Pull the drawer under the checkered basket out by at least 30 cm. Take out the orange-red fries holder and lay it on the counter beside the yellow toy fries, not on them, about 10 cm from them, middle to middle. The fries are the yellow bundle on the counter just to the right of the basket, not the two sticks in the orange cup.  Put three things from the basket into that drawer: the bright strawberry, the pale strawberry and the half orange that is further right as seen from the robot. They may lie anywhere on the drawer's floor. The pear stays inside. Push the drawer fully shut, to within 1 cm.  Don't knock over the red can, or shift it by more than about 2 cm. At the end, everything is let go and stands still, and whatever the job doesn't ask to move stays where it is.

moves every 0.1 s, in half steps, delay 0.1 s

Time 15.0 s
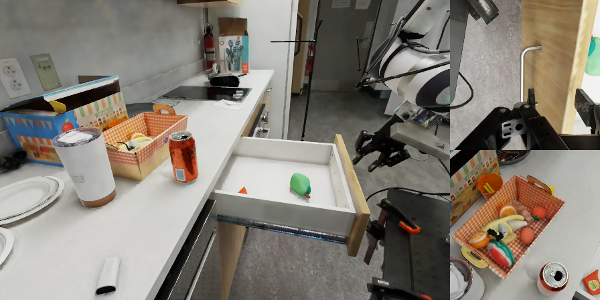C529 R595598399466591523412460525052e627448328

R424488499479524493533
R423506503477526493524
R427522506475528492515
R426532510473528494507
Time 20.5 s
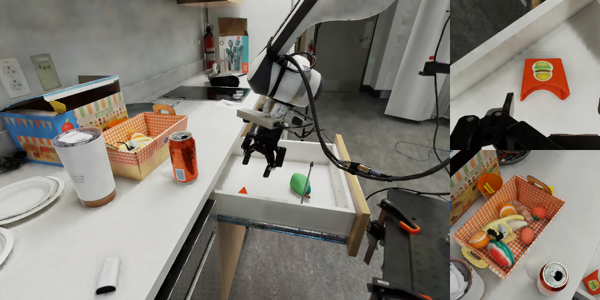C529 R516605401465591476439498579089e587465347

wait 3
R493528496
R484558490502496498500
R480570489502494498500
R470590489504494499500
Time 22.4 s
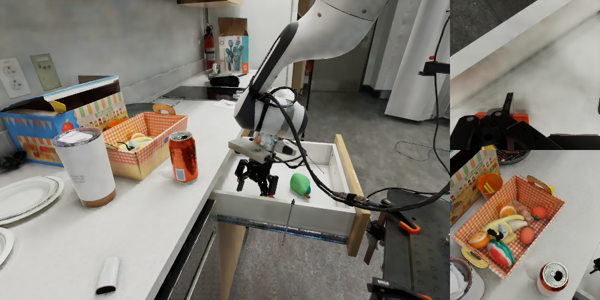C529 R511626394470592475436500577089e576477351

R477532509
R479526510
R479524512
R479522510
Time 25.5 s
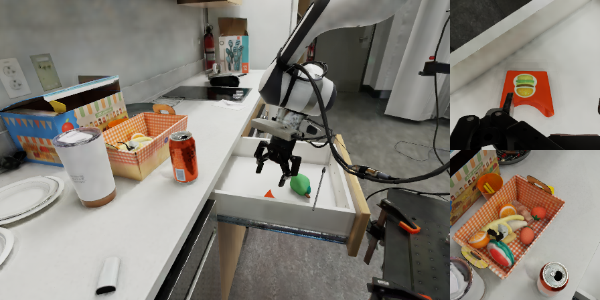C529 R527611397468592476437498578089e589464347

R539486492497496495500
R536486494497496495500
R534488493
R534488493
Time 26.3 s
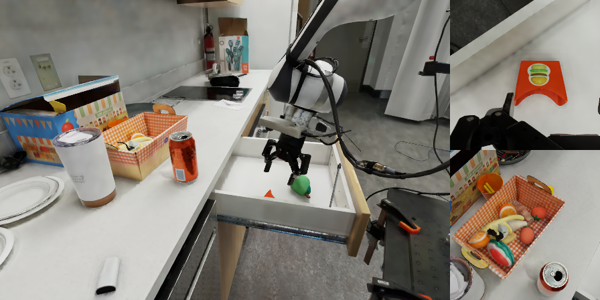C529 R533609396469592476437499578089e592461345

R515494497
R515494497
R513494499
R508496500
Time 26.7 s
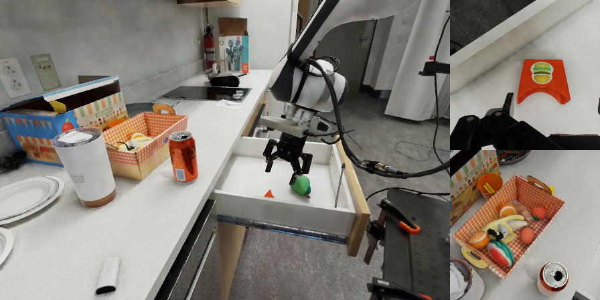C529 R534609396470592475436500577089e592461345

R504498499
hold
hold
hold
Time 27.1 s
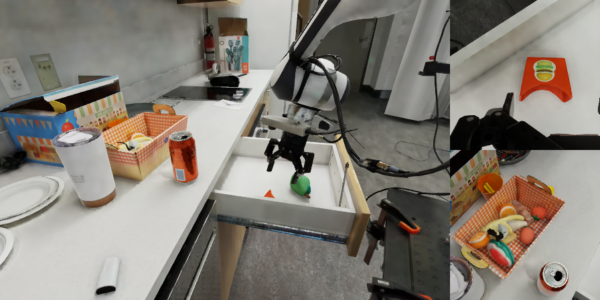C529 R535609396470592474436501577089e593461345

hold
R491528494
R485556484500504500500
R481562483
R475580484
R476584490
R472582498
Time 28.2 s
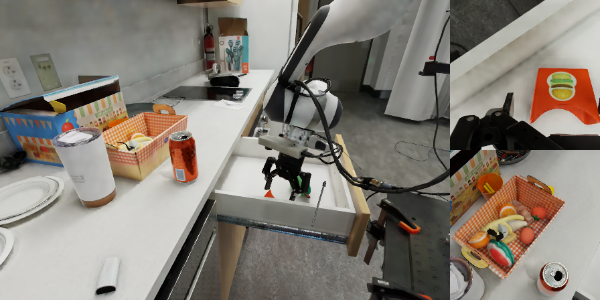C529 R533622389471592473437503577089e585467348

R477546513505502503500
R479540514
R479538512
R479540510
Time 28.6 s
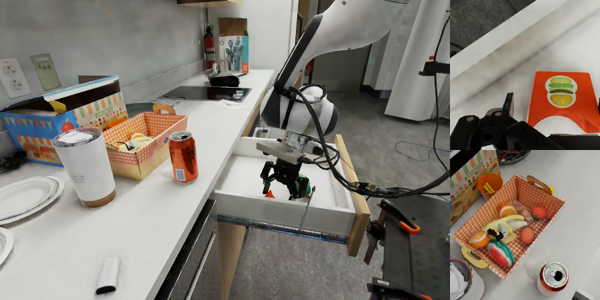C529 R531625389471592473437503577089e583469350

R479540510
R481536510
R485532513
R485528513
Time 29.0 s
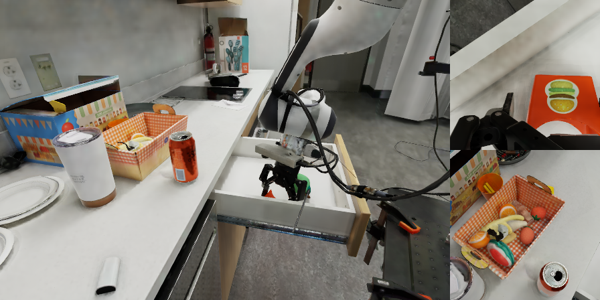C529 R530627388471592473437503577089e582471350

R487524513
R487524513
R487522513
R490522510
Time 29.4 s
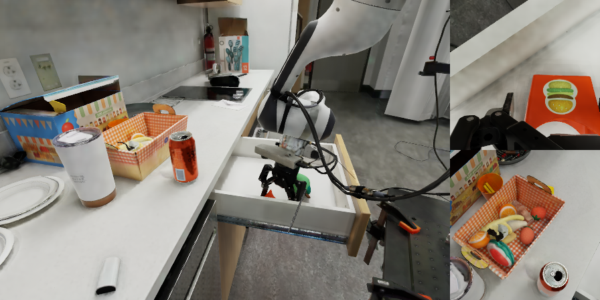C529 R530628389470592474437501578089e581472351

R492518506
R495510505
R497502503
R500496502
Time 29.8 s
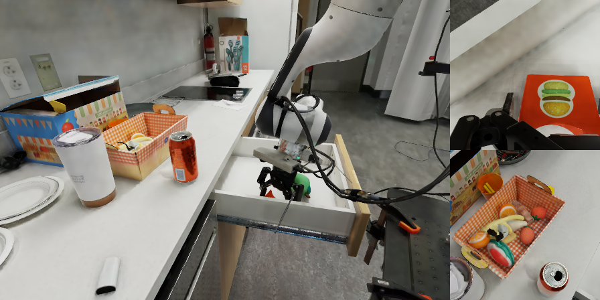C529 R529631390470592475437500578089e580474352

R500494500
R500494498
R503494497
R503494497
R503494497
R503494497
R503494497
R503494497
R503494497500500500460
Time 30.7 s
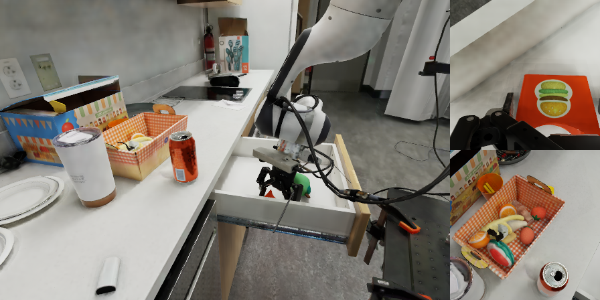C529 R528631390470592475437500578089e580474353

R503494497500500500460
R503496497500500500460
R503498497498500500460
R503500497498500500460
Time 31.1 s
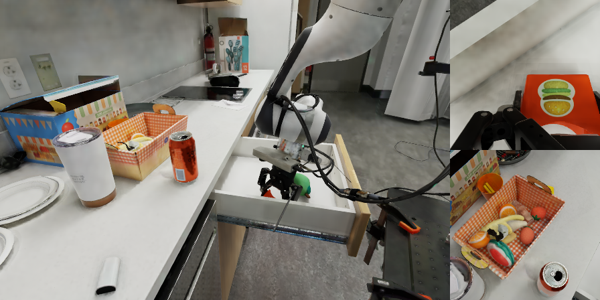C529 R528630390469592476437500578073e580474352

R502500498498500500460
R500500498500500500460
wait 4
R498470502
R495440503
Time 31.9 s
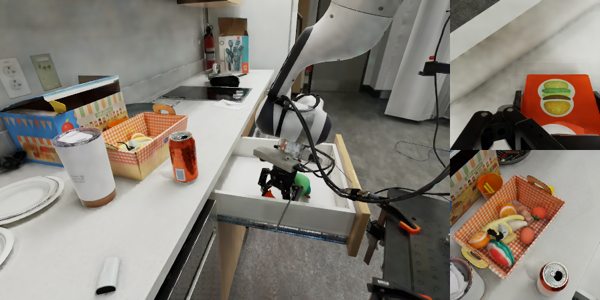C529 R529630390470592475437500578073e580473352

R497400503
R502370500
R508348500
R511336496
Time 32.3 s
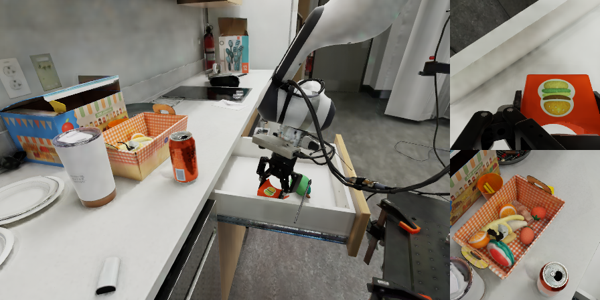C529 R527621392468592476437498577073e584468349

R515334497
R517334498
R511340505497502495490
R503344513497502495490
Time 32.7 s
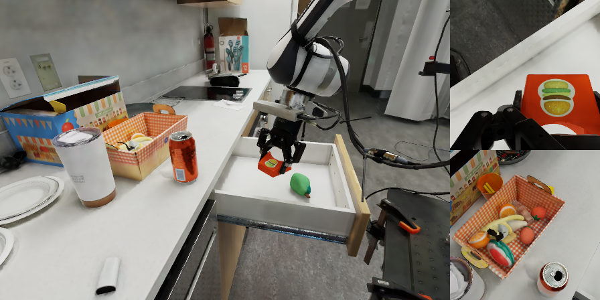C529 R527594394468591476436498577073e599456339

R483380531497510495490
R464416549497518493490
R449446564497524493490
R457478554498518491490
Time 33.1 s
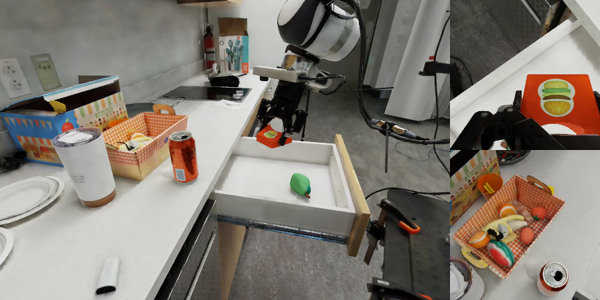C529 R525574397465591477440497580073e609451333

R450500560498518489490
R441514571498520489490
R428522582498522489490
R437524572498518489490
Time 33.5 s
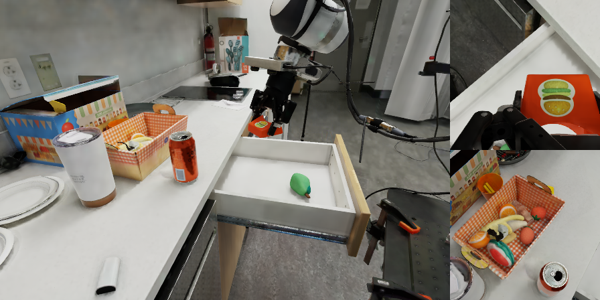C529 R519570404463591480448498585073e606452335

R430524575498520491490
R425524578497522493490
R417520586497524495490
R430520573499520496490
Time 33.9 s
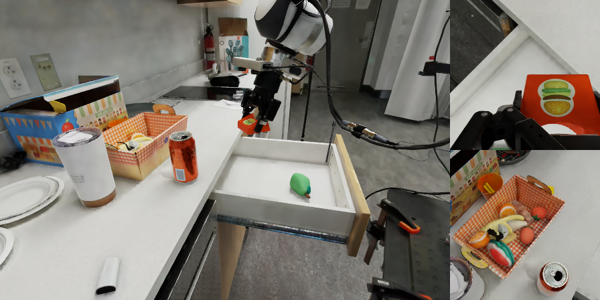C529 R511572412463591483456499590073e599456339

R428522574499520494490
R426522576497522493490
R416522584497526495490
R429522570497520495490
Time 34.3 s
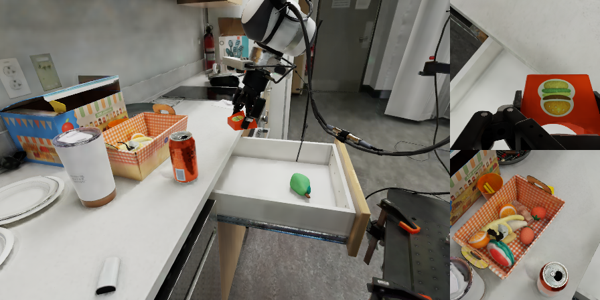C529 R503572421461591487464498593073e593460344

R427524572497520495490
R424526575497522495490
R418524582497524495490
R429524568499520496490
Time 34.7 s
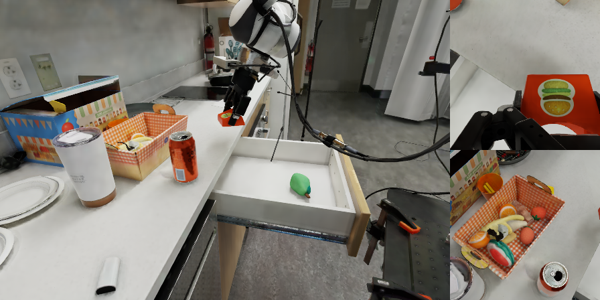C529 R495572430460591490474499597073e586466348

R427526570499520496490
R424528573497522495490e442584548
R418526582497524495490e441596554
R431526569497518495490
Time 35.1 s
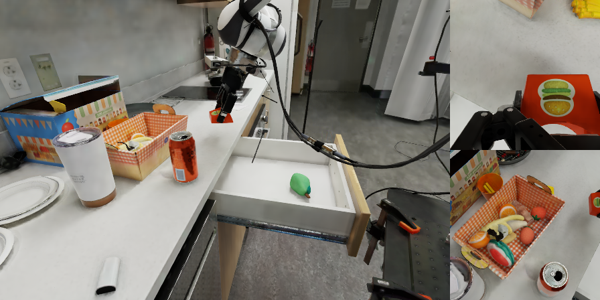C529 R486572438459591494484499599073e580473352

R431532571497518493490
R428538574497520493490
R423540577499522494490
R434540567500518492490
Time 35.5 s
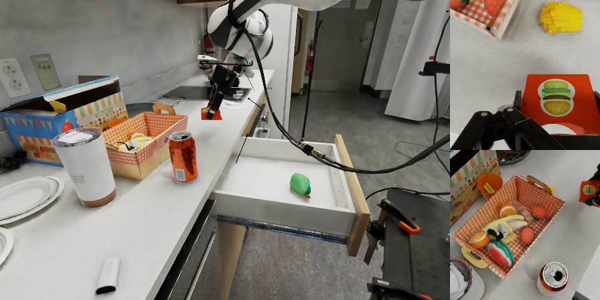C529 R478573447458591497493500600073e575482357

R449556552500512492490
R463566537500508492490
R473570529500506492490
R477568521500504492490
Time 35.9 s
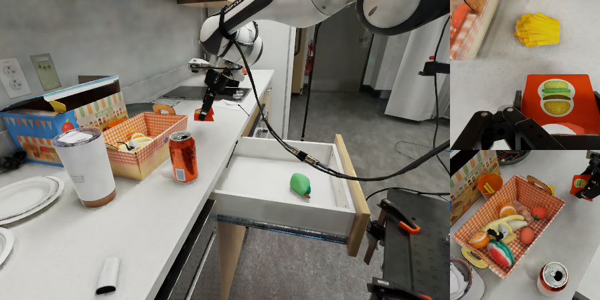C529 R472577453458591499499500600073e571492361

R480560516501504494490
R481552512501504494490
R483544511501504496490
R483540511
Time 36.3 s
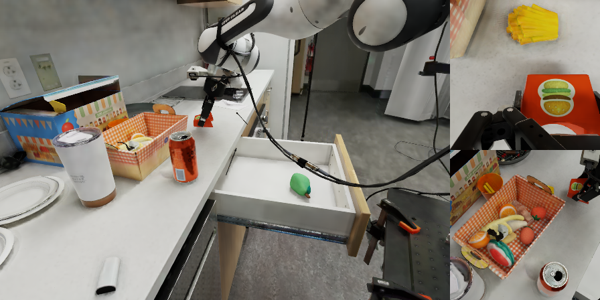C529 R471583455459591500500501600073e570497363

R485540511
R486542509
R484540509
R484536507
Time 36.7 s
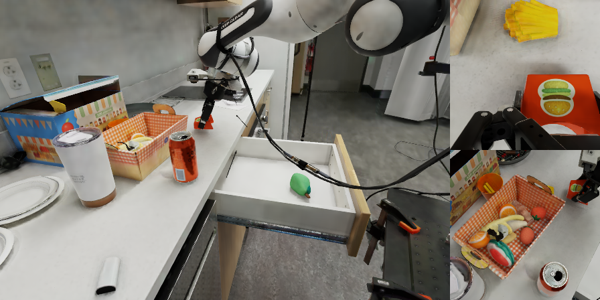C529 R471585455460591500500501600073e569498364

R482530506
R482526506
R482524506
R482524506
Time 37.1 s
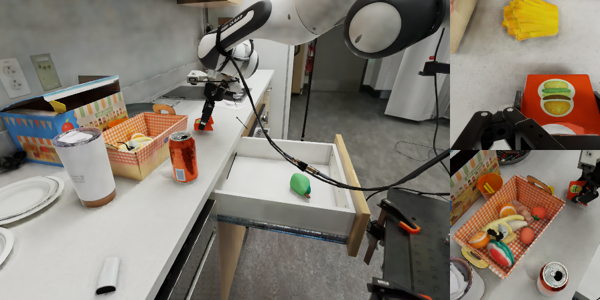C529 R471586456460592500501500600073e569499364

R485522505
R488516506
R493506505
R499498504
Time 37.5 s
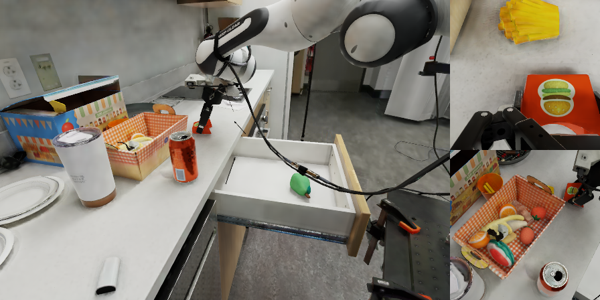C529 R469589456460592500502501600073e568502364

R502496500
R504496499
R505498497
R503498497
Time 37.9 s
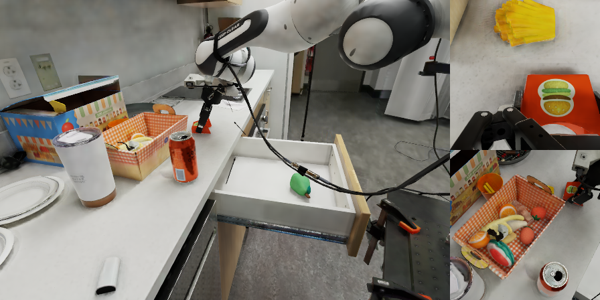C529 R469589457460592501502500600073e568503365

R503498495
R503498495
R503498495
R503498495
R503498497
R503498497498500498516
R503498497498500498516
R503498497498500500516
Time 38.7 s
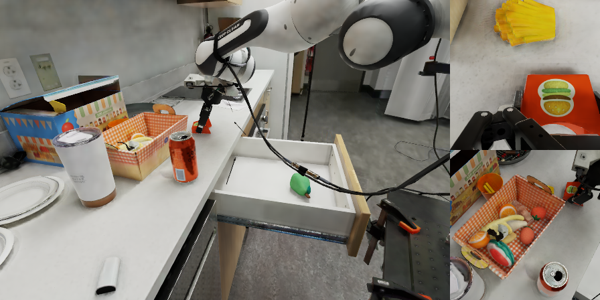C529 R469590457460592501502500600076e568503365

R503498497498500500510
R501496496
R500496498
hold
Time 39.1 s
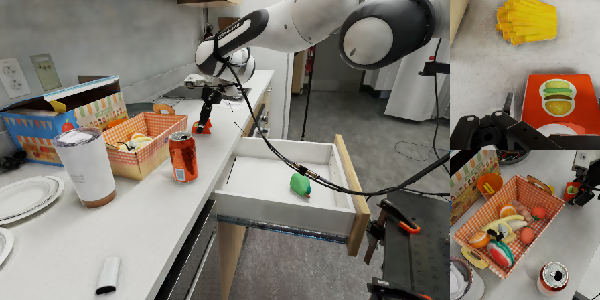C529 R469590456461592501502500600088e568503365

hold
hold
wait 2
R516466500
R529428498
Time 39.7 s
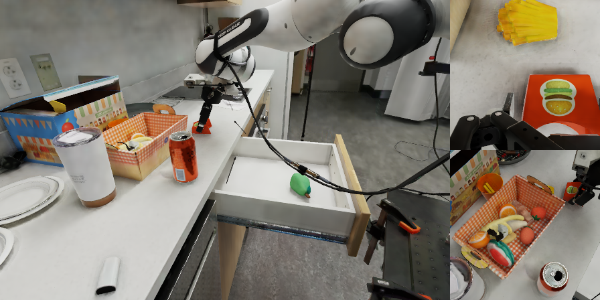C529 R469589456460592500502501600088e569502365

R537388490498504498480
R544362479495508497480
R537352461493512494483
R530354447491516494492
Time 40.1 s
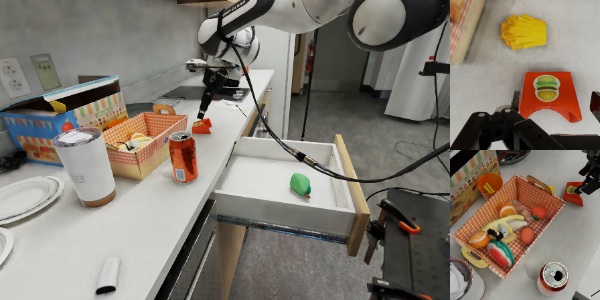C529 R472573457460592500504502600072e571495363

R504380417490518492500
R483408394488520491500
R465454390490518492500
R458488394494516492500
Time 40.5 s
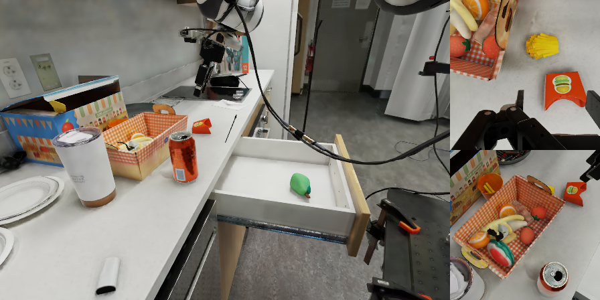C529 R471553447462592498512508599068e574484357

R459512407495516493500
R475518439497512495500
R473516445499512496500
R469512446500512498500
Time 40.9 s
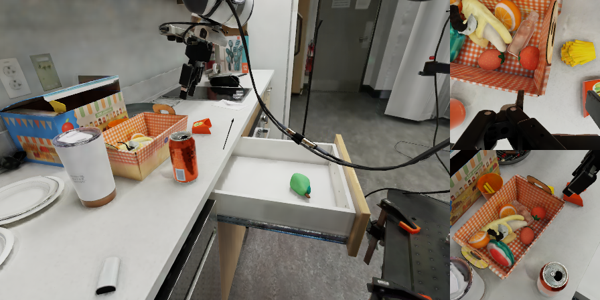C529 R464552432465593495519512597068e572480350

R459510436500512498500
R467506447502510498500
R463506445502510498500
R462508442500512498500
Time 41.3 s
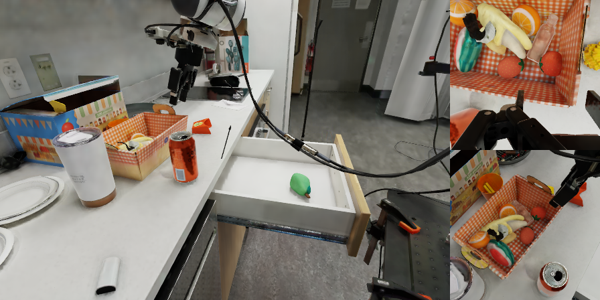C529 R458554422466594494523515596068e570480346

R456508439500512498500
R464508451502510498500
R464510457502508498500
R469510466504508501500
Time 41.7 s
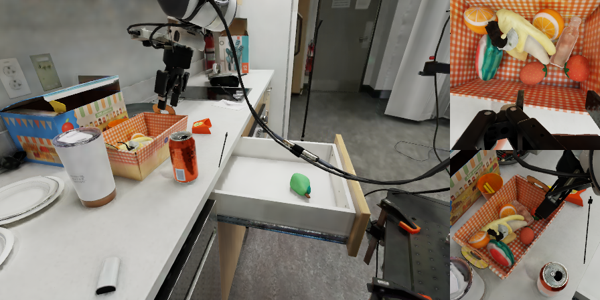C529 R453554413467594493528517595068e568480343

R471512473504508501500
R472512477504508501500
R475514482504506501500
R478514489506506501500e479512473
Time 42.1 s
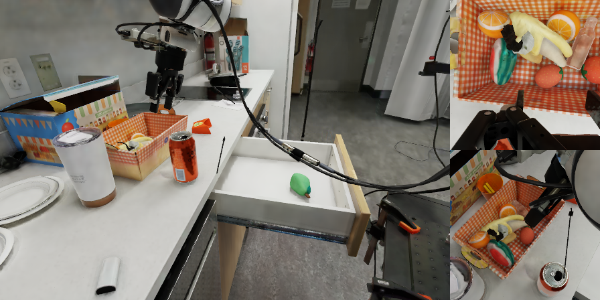C529 R449554407468594492530518593068e567480341

R479514491506504501500e479514473
R477514491506504501500
R474512486
R474512486502504502500
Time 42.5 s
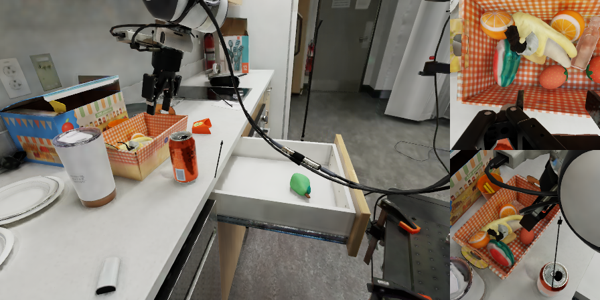C529 R448555405469595494532517593068e566481338

R477510491
R480508498
R481506502e485516486
R481506502e485516486
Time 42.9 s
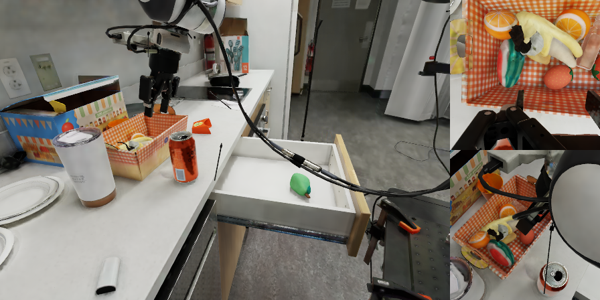C529 R447555403469595494533517593068e565481337

R482508500
R482508498
R484506500
R487504505
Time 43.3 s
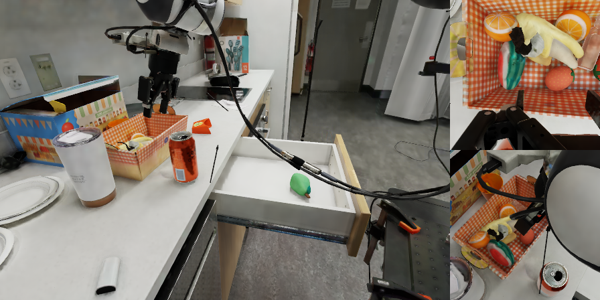C529 R447556402469595494534517592068e564482336

R490500508
R494498507
R497498505
hold
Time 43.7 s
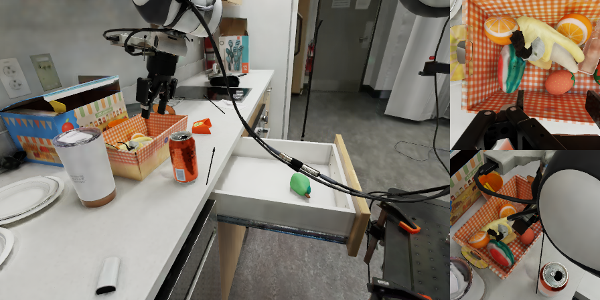C529 R445556403468595495533517593068e563483336

hold
hold
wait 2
R499530506505500487500
R495558515512498474500
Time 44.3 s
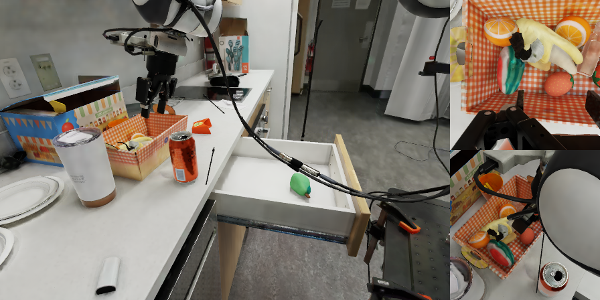C529 R445556403468594495533516593068e562484336

R494564517514498472500
R493580523515500469500
R494588525517502469500
R498566526514504474500e464602525
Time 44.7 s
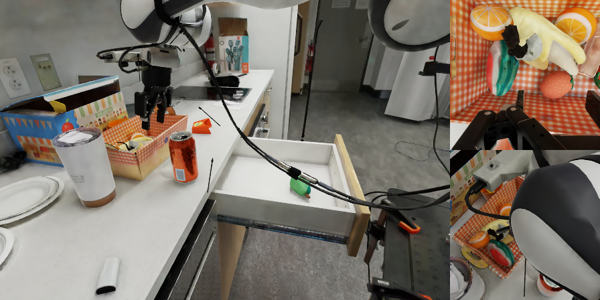C529 R444565404478597499531508595068e558492337

R501568523510506482500e472582514
R500564516507506489500
R501554506504506493500
R502548500501506494500
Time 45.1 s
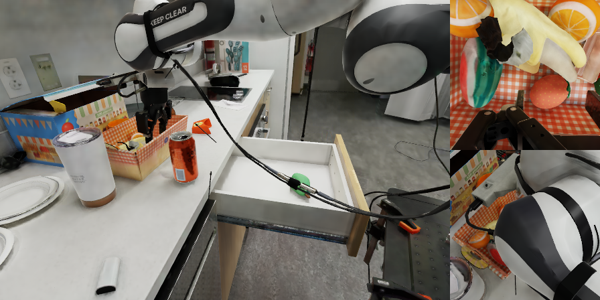C529 R443577406486599504531501595068e554503339

R500538502500506498500
R499532504500506500500
R499528504502506500500e490520490
R501524504502506500500e490518488
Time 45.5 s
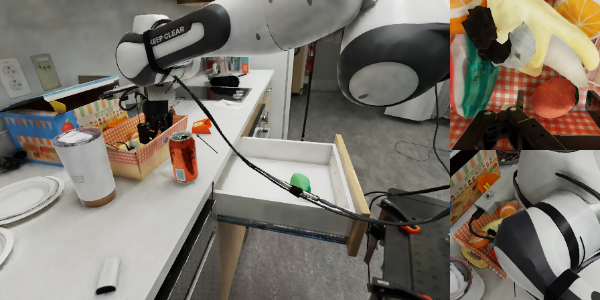C529 R443584406487599503531501595068e553506338

R501520504
R503514503
R503512503
R505512505
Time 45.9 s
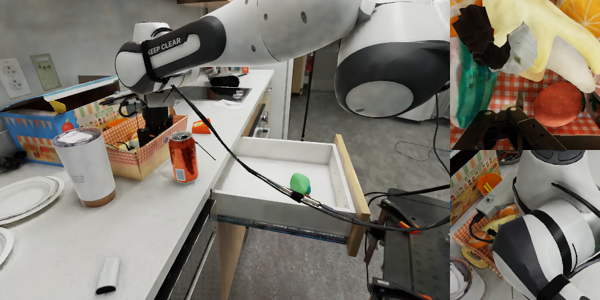C529 R443587406487599504533500594068e552509337

R505514505
R507512506
R507508506e495510493
R507504504e495508493
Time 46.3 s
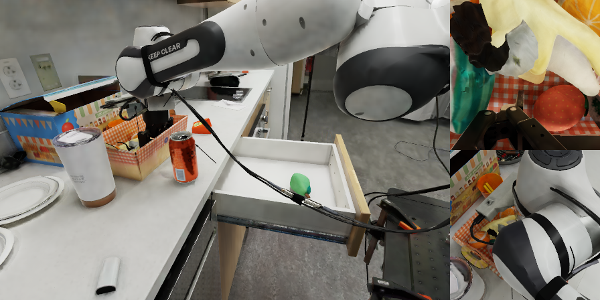C529 R443589406486599504533500594068e551510337

R507500504
R510500500
R510498500
R510498500
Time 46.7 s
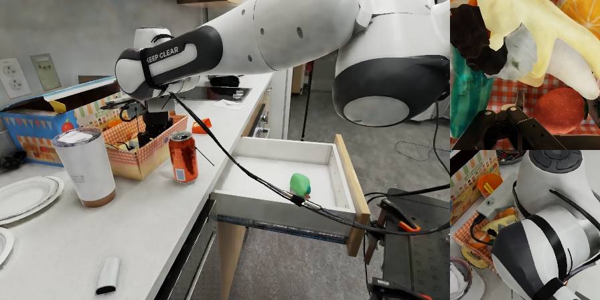C529 R442590407486599505533500594068e551511336

R511498498
R507500497
R505500497
R503500497
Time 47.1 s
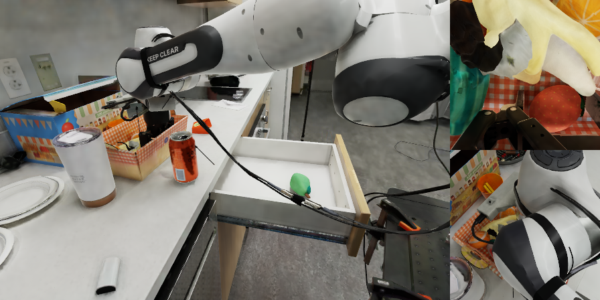C529 R443589407487599505533500594068e551511336

hold
hold
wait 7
R500496498498500500460
R500498498498500500460
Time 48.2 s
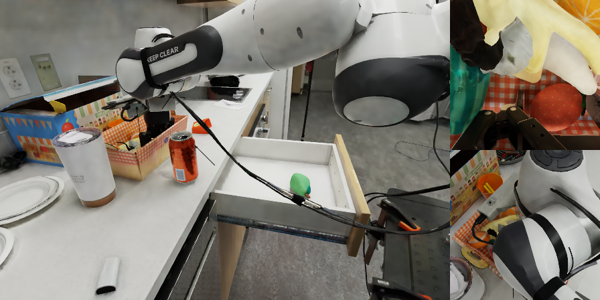C529 R444590407487599505534500594067e551511336

R500498498498500500460
R500500500500500500460
R500502500500500500460
R500504500500500500460
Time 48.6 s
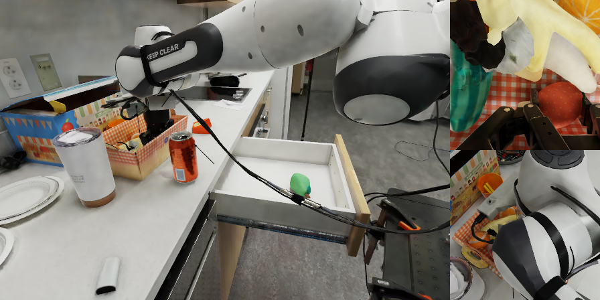C529 R444589406487599505534500594041e551510336

R500504500500500500460
R500504500500500500460
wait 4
R500476500
R502450500
R504410501
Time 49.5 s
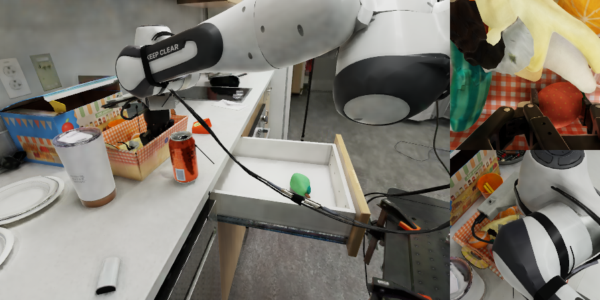C529 R444588406487599504534500594041e551509336

R507378504
R511348513496500509490
R516334520492500519490
R544366522494498519490
